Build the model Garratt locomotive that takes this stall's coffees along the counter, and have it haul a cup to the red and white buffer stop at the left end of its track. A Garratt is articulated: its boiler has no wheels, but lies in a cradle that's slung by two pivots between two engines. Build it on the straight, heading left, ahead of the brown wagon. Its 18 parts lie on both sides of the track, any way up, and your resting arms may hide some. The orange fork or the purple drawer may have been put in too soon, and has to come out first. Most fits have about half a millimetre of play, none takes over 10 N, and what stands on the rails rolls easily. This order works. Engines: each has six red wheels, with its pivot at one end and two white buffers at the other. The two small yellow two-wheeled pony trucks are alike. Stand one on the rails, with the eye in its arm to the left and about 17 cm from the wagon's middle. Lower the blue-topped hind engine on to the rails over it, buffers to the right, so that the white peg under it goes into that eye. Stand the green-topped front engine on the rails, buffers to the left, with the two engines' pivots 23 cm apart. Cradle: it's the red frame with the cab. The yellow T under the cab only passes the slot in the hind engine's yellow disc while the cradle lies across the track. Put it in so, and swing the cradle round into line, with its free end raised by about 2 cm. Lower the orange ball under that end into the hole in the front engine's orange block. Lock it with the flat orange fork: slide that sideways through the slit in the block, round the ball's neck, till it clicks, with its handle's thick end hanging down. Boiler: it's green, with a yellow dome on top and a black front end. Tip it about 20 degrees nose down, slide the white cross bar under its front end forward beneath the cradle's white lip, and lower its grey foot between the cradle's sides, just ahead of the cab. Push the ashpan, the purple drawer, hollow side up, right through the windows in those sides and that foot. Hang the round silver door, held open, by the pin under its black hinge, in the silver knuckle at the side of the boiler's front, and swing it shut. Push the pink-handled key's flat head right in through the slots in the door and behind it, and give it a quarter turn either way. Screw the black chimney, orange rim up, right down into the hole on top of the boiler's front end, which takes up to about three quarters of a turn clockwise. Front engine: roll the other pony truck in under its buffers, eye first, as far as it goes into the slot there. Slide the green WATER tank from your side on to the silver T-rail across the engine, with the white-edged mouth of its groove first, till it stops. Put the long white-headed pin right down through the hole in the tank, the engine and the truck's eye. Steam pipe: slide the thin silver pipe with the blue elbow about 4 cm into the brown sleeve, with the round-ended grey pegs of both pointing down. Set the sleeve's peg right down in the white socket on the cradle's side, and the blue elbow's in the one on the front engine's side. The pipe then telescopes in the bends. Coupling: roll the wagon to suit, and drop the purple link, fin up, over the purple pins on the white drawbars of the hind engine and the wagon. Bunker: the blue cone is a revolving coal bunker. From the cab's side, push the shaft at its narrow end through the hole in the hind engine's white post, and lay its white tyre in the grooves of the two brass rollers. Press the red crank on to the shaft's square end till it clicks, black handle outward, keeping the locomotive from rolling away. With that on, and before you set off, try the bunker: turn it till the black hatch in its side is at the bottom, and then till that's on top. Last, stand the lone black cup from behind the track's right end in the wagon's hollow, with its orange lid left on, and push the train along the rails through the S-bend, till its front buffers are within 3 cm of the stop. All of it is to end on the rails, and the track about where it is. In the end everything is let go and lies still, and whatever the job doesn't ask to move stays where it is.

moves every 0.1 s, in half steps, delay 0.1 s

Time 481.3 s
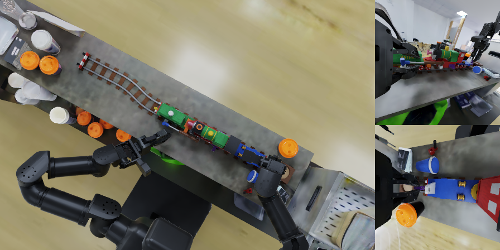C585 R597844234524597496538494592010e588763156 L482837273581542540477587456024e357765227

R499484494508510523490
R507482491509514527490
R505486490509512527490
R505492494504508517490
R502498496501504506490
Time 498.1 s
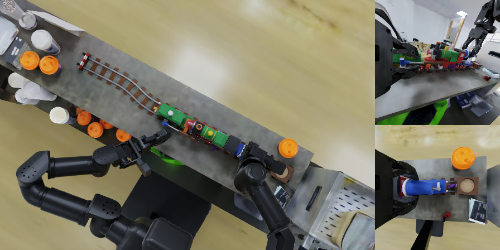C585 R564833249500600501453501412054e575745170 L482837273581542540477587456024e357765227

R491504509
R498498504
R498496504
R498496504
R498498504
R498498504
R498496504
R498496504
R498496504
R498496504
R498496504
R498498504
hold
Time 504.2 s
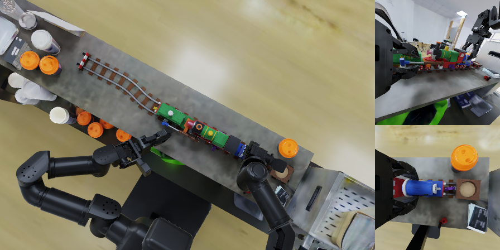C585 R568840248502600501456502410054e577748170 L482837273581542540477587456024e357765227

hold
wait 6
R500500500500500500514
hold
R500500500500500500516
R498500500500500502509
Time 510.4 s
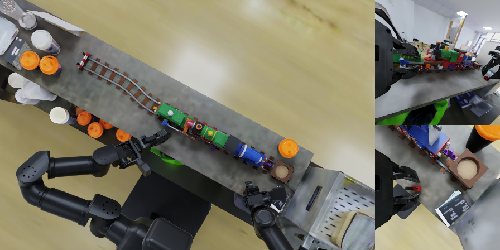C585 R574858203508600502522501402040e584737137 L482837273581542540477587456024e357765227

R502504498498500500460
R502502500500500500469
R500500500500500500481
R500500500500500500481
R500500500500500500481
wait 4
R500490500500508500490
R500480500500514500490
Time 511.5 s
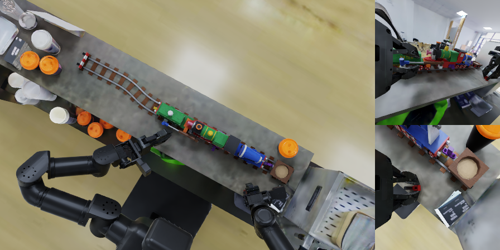C585 R574858202508600501521500402020e584737137 L482837273581542540477587456024e357765227

R497468506502522500490
R495464508502528500490
R491470511502534500490
R486476515500540500490
R482486516500544498490e486486541
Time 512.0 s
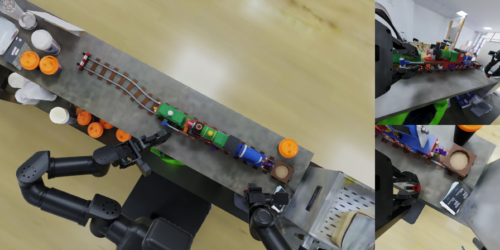C585 R573851203507600499490499400020e583735138 L482837273581542540477587456024e357765227

R478492520500544498490e485488551
R478494520500544498490
R479496524502546498490
R478500522500548500490
R475502524500548500490
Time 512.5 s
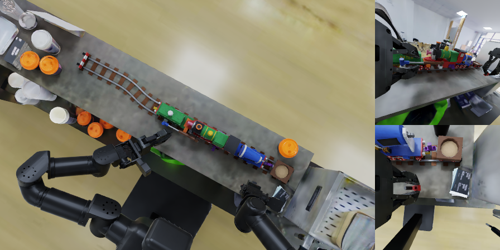C585 R568849207507600496449500414020e581735149 L482837273581542540477587456024e357765227

R475502524500548500490
R475500524500548500490
R477500524500548500490e481504548
R477500524500548500490e477496544
R484500522500550498490
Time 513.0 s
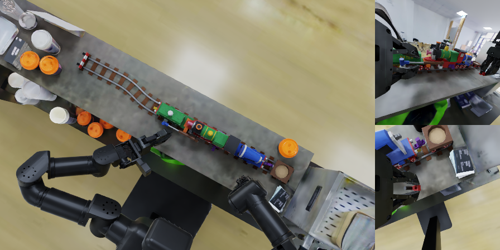C585 R562849211504600493419499441020e578738160 L482837273581542540477587456024e357765227

R484502520500550498490
R486502521500550498490
R488500521500550498490
R490498521500550498490
R490498519498550496490
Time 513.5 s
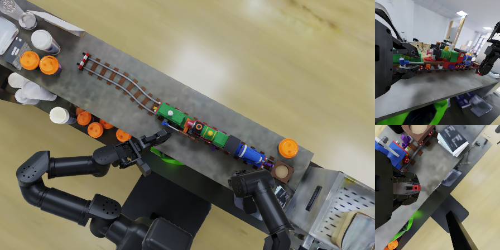C585 R556850216500600492401499484020e573736167 L482837273581542540477587456024e357765227

R490500519498550496490
R488500519500550496490
R490502515500550498490
R489504513498548498490
R491514509498544498490
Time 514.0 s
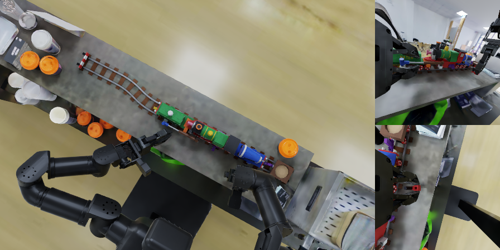C585 R550850222496600493406499534020e568732169 L482837273581542540477587456024e357765227

R493520505498540498490e508508499
R498522500498530498490e515514496
R494522499500522500490
R494514499500512500490
R498506496
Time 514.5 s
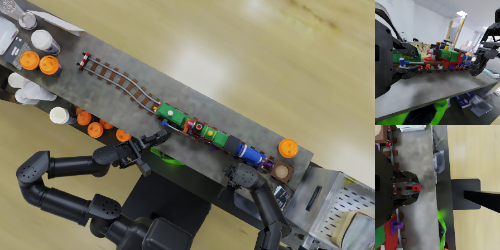C585 R549854223496600494416500555020e569733169 L482837273581542540477587456024e357765227

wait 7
R500504500
R500510500
R500512500500498502490
R500512500
R500512502
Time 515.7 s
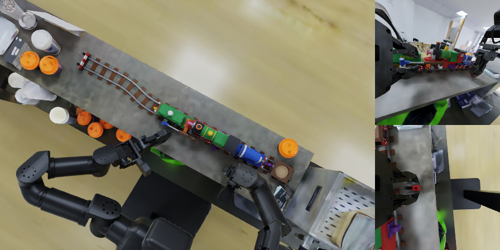C585 R549856222495600493417500556020e569734170 L482837273581542540477587456024e357765227

R500512502
R500506502e508512499
Re508508499
hold
hold
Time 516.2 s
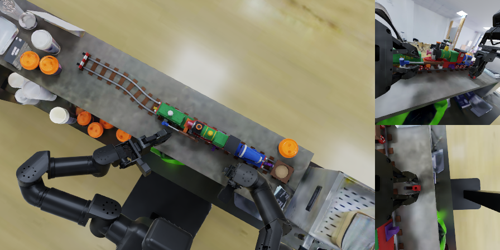C585 R549858222495600493417500556020e570736170 L482837273581542540477587456024e357765227

R500500502500500500514
R500500500
R502500500500500500517
R500500500500500500511
R500500500500500500506
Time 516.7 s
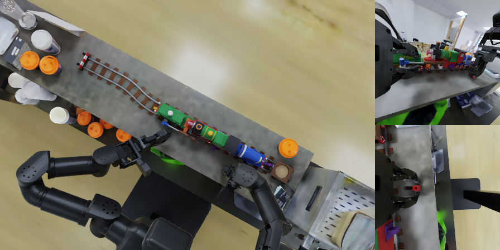C585 R549858222495600493417500556035e570736170 L482837273581542540477587456024e357765227

hold
hold
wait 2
R502492500
R502484502
R502468504
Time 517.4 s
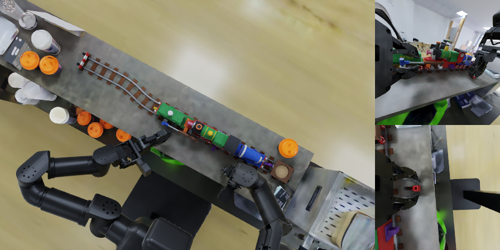C585 R549857222495600493417500555037e570735170 L482837273581542540477587456024e357765227

R501456506
R501468506511500495500
R500486504519500488500
R493496491530498479500
R491496487539498472500
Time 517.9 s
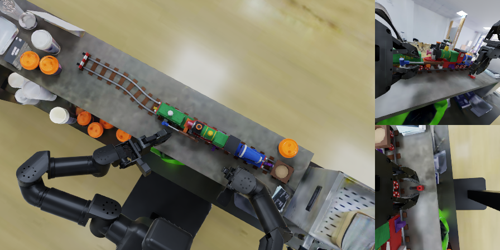C585 R550852223502600503417500556037e570730165 L482837273581542540477587456024e357765227

R486494480535498478500e505474454
R488496483526498483500e507490473
R491498489524500484500
R491500487524498484500
R492502483528498479500
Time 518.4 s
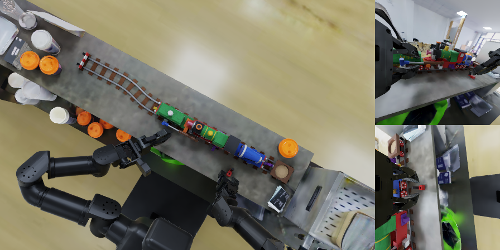C585 R549850223522591534417499556037e568726161 L482837273581542540477587456024e357765227

R490504479535498476500
R483512470524498480500
R485516468516498484500
R490516479507496491500e479540560
R494518481e500522518
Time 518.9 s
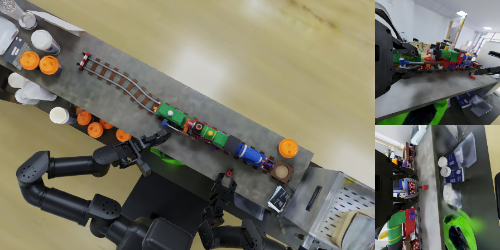C585 R548849221536576554417499556037e562731175 L482837273581542540477587456024e357765227

R503508492
hold
hold
R505510507
R511518511
R511520511e523522496
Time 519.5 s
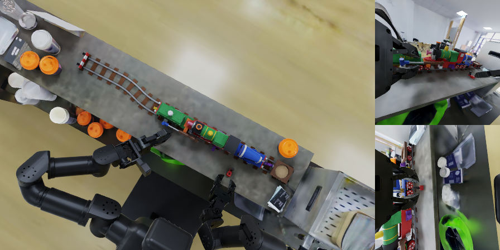C585 R548851220536576554417500556037e563734177 L482837273581542540477587456024e357765227

R509518509e527524491
R511516507
R508514505
R504510504
R504510504e524516486
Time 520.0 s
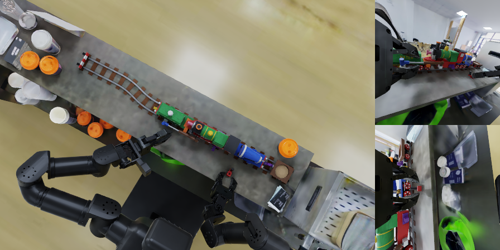C585 R550855223536577553417500556037e567739176 L482837273581542540477587456024e357765227

R503510506e528520485
R508510505
R504506504500500502463
R500502502500500500463
R500500502500500500471
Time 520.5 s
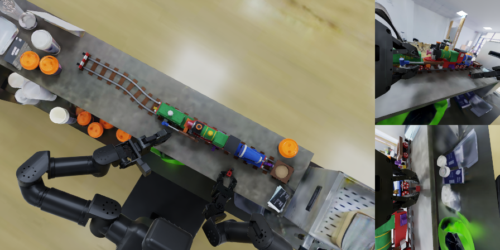C585 R551857223536577553417500556020e570741175 L482837273581542540477587456024e357765227

R498500502500500500481
R498498502500500500481
R498498502500500500481
hold
hold
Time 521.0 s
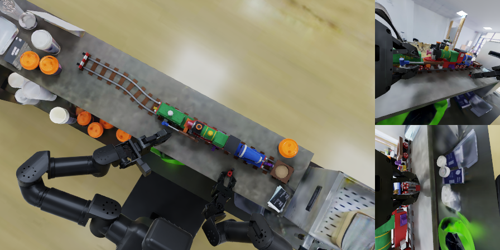C585 R550857224536577553417500556020e570741174 L482837273581542540477587456024e357765227

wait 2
R500482500498504504490 L500480500498500502500
R500464500497510508490 L500460500493498505500
R499432508499514514490 L506424501491498509500
R499418506496518518490e544464386 L510402501491498511500
R500386516497526524490 L538388504488496517510
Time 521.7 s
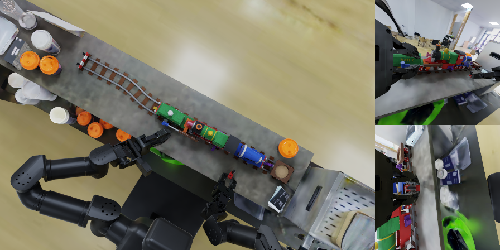C585 R550850221535582545421499562020e575736163 L481829272577551538473581448024e358764227

R502370516495532528490 L560390504481494524510
R513368528497536530490 L607410497477496524522
R523380531496540534490 L633436498476494522517
R541418531492542535490 L642470487469492523523e758560662
R553446530490542535490 L641480483471496523516e740482608
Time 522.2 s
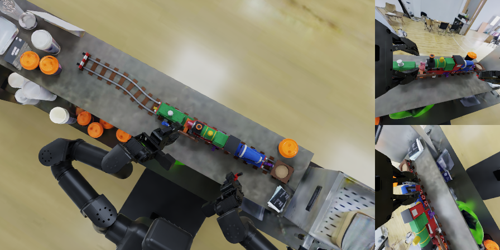C585 R553825223522594526446489583020e582733139 L497814274559575530461559430046e382781252

R564478525486544537490 L616500488477498524518
R568492525486544537490 L586518503479492524512
R570502524484544537490 L560536500482494520511
R570504524484544537490 L540546502484494516506
R568504525484544537490 L518550502489496513500
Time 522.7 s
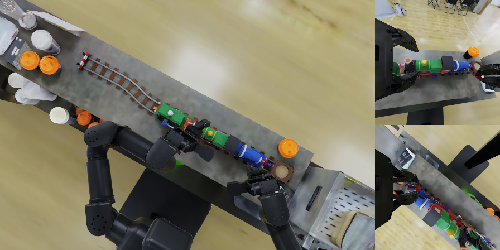C585 R568819228497599510485490598020e585739139 L521819272542589515455535418068e421776265

R566504523484542537490 L508548499491498509500
R562508523484540533490 L502546498493498507500
R558510520485538531490 L502544496493498507500
R548516519487534529490 L502526496
R546522517487532527490 L500510498
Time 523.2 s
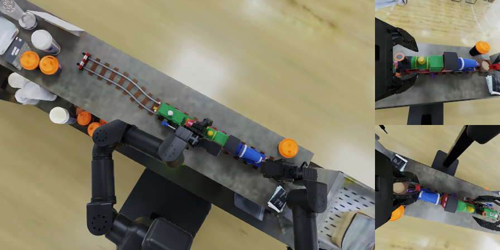C585 R583819233468595503521504598020e586746148 L522829272535593510455526415070e427779265

R537540512487530527490
R529552511487530525490
R516564504488524521490
R504568502490518515490
R498562500493514511490
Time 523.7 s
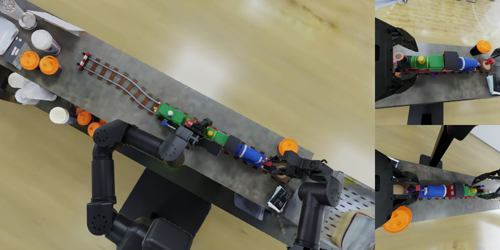C585 R590829236450586504541520589020e587756156 L522829272535593510455526415070e427779265

R498552500495512510490
R498530500497506506490
R500514500
R500502504
hold
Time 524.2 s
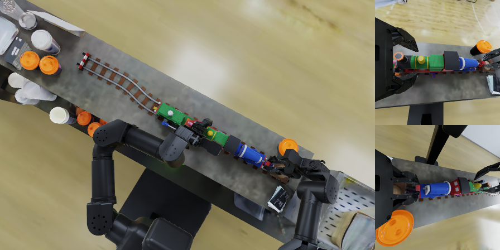C585 R590837235445584505546525585020e587762158 L522830272535593510455526415070e427779265

hold
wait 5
L504506500
L506512501
L504514500
L502514500500502500500
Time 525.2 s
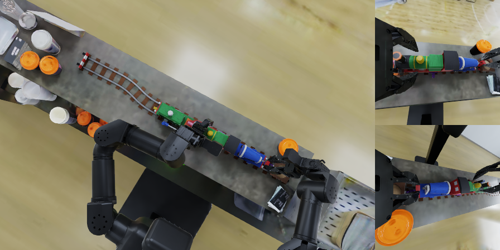C585 R590837236445584505546525585020e587762159 L523831272535593510454526415070e428780265

L504512500
L502512502
L502510504
L502508502
L502506502
